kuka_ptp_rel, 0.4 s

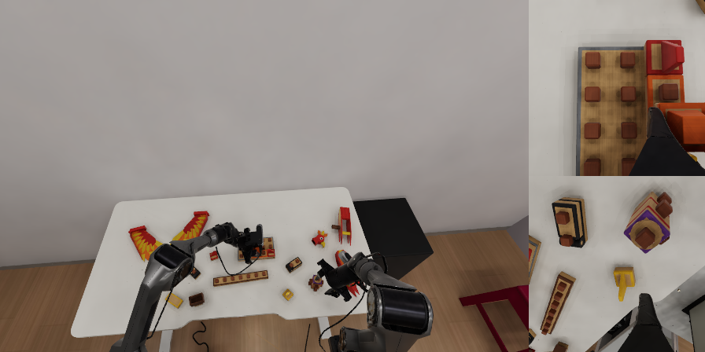R joints -14 85 -23 37 37 12, 186 -272 146, 7 34 -94, -83 -49 -24, 47. L joints -33 138 -91 -44 36 90, 363 -49 65, 0 -50 -87, -100 0 0, 31. Camera -61 -56 1073, 63 -4 -77, -8 -100 -1

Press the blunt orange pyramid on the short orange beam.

R: PTP_REL {A1 5.88, A2 -1.25, A3 0.04, A4 -6.69, A5 -0.93, A6 -4.50}
R: GRIP(47.7)
L: PTP_REL {A1 0.03, A2 -0.03, A3 0.10, A4 -0.10, A5 -0.01, A6 0.07}
L: GRIP(0.0)
